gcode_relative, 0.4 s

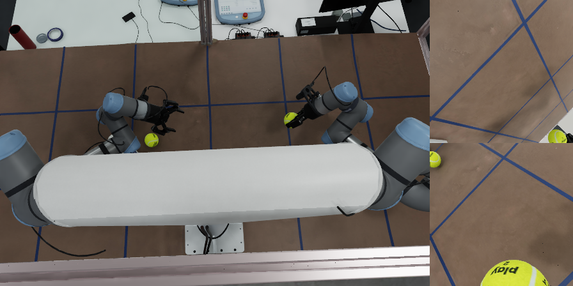R 405 -371 204, 1 50 -87, 70 -62 -35, 68. L 403 121 270, 0 -75 -66, 70 -48 53, 87. Camera -172 -24 1587, 34 0 -94, -5 -100 -2

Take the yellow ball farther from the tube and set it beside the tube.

T1 G91 G1 X-0.2 Y108.1 Z21.1 A13.5 B0.2 C-0.2 S28.3
T2 G91 G1 X-1.7 Y-28.3 Z5.8 A-5.2 B-0.3 C0.1 S87.5
